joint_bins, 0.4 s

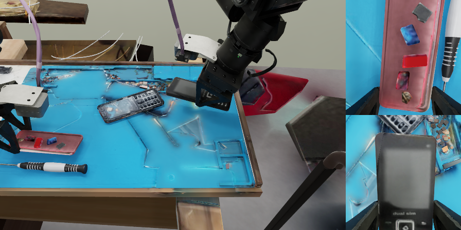R joints 29 107 70 -37 -17 -43, 323 -78 68, 9 38 -92, 96 -27 -1, 53. L joints 1 95 47 -50 17 86, 218 268 29, -13 -29 -95, -98 -9 17, 52. Camera -62 -29 429, 66 2 -75, 5 -100 2

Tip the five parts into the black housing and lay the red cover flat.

128 128 128 128 128 128 129 127 125 126 138 133 125 129
